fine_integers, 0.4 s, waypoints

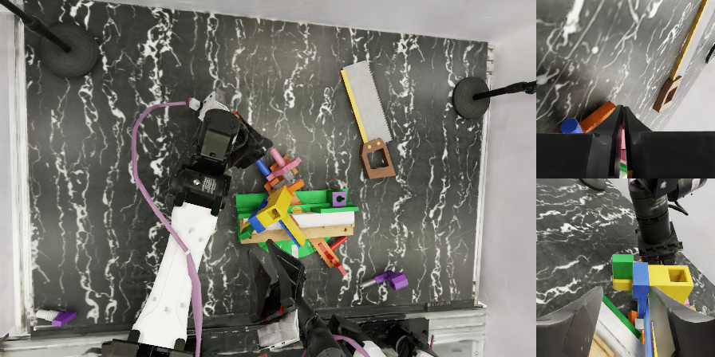R 281 89 166, 77 64 1, 55 -67 50, 45. L 497 66 62, 44 -56 -70, 43 -55 72, 0. Camera 458 179 723, -6 -18 -98, 2 -98 18
28133,8920,16563,-17478,-12094,-21453,4493,49662,6650,6213,22365,7719,3277,0

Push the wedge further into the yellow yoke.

28135,8921,16565,-17478,-12093,-21454,4514,48380,5949,6109,22359,7525,3035,0
